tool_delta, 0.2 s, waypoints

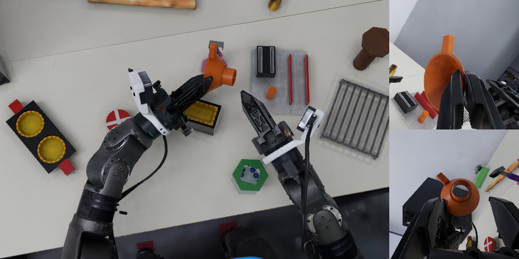R 89 768 269, -51 -9 86, 24 94 24, 51. L 18 749 293, 78 -27 56, 33 -58 -74, 5. Camera 958, 0 96 27, 100 0 0

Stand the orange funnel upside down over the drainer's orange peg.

R494500500500498501501 L500500500500500500495
